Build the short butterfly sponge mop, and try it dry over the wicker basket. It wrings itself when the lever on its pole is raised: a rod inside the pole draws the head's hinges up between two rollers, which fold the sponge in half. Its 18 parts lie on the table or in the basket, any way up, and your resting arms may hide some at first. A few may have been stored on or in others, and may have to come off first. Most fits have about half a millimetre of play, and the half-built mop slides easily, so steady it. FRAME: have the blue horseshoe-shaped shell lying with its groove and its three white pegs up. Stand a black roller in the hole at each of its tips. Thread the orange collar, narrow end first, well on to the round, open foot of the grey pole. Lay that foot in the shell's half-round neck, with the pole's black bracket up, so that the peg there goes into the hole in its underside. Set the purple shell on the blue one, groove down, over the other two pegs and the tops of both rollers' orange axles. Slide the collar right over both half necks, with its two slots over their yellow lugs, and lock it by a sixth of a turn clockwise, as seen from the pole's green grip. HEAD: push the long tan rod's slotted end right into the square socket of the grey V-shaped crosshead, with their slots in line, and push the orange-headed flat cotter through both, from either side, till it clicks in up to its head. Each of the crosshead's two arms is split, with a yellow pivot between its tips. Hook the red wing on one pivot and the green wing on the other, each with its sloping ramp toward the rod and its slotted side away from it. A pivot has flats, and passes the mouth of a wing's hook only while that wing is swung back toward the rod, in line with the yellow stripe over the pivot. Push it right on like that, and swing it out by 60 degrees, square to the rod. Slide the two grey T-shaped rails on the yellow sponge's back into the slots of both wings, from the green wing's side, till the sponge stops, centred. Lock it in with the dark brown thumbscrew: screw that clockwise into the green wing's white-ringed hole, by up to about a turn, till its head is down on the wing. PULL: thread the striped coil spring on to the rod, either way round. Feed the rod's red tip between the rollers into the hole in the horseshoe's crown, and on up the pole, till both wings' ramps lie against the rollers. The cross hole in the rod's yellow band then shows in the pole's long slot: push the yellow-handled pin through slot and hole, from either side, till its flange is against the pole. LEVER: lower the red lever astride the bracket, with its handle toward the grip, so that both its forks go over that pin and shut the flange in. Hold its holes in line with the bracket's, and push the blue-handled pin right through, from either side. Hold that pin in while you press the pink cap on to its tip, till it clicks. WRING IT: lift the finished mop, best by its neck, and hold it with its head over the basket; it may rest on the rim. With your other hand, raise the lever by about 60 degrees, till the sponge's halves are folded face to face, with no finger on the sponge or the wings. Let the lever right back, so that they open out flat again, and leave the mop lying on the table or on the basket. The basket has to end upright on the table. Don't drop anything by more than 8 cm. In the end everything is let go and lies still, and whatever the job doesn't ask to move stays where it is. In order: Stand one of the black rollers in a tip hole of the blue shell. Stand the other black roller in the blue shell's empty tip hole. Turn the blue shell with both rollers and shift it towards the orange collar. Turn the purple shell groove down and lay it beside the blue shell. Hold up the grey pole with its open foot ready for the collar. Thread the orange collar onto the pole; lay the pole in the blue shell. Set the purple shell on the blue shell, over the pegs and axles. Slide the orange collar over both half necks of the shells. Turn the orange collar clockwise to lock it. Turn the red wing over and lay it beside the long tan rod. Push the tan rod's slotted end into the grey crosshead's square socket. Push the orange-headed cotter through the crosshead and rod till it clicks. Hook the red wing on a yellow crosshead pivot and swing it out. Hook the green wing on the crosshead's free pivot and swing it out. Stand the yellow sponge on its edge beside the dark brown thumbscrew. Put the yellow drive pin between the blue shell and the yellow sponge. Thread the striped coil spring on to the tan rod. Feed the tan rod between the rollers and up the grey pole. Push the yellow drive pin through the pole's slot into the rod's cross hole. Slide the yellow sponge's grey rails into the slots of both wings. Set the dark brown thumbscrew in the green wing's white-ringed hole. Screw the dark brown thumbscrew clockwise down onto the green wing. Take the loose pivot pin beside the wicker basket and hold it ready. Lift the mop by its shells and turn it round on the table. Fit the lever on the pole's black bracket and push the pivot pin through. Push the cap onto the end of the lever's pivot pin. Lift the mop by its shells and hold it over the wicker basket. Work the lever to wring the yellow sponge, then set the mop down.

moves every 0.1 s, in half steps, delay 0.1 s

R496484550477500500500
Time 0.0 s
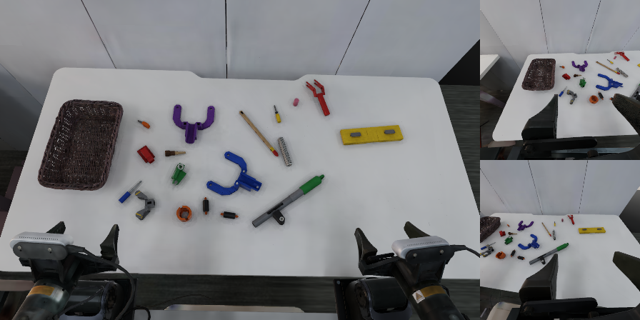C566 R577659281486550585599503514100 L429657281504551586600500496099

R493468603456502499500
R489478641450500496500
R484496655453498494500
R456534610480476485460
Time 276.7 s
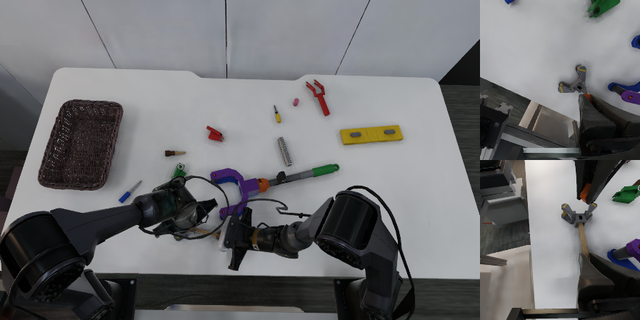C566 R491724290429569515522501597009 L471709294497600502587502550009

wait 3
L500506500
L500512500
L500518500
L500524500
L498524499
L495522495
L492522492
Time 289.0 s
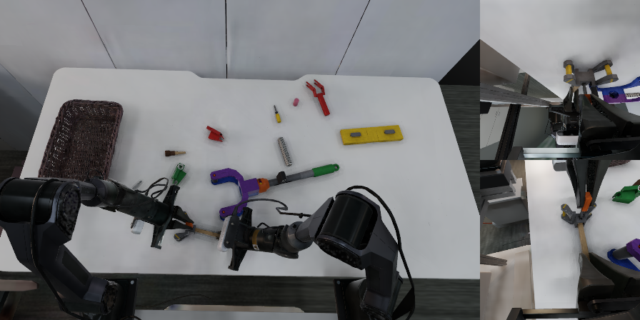C566 R491724290429569515522501597009 L470713295570570486520501598009

R496502499
R496502499 L502502500
L502504500
L502504500
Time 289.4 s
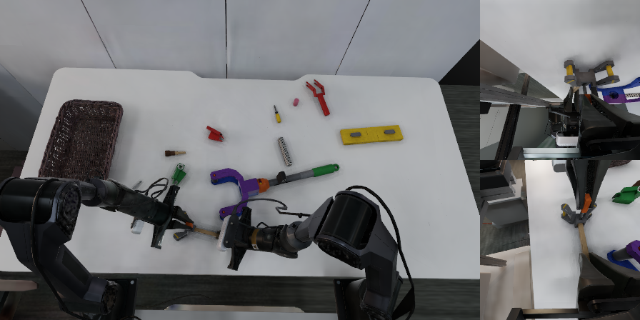C566 R491724291429569516522501597009 L470713295569571486519501598009

L502504500
L502504500
L501506498
R500500498 L501506498
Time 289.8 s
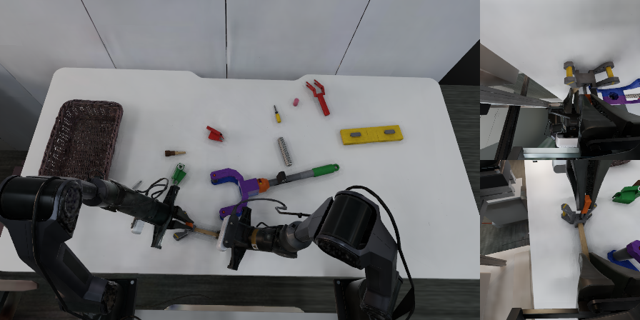C566 R491724291430569516522501597009 L470714295569571486519501598009

R501500498 L501504498
hold
hold
hold
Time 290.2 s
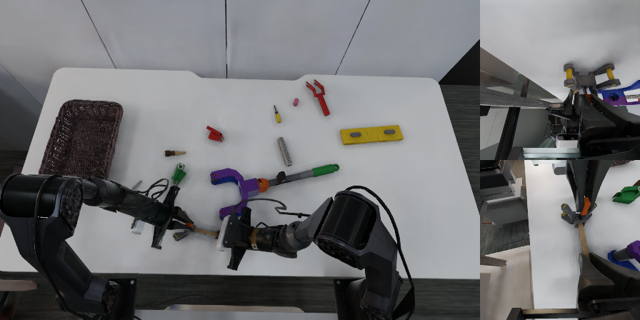C566 R490724291430569515522501597009 L470715295569571486520501598009

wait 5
L502506500
L502512500502500501492
L500510500
L500512502
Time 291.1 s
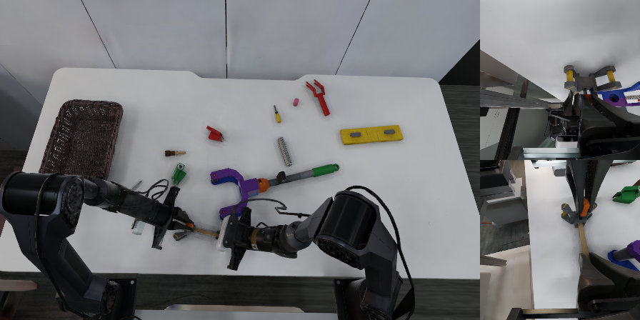C566 R491724291430569515522501597009 L470716295569571486519500598009

L500514502501500504492
L500512500
L500506500
L500506500
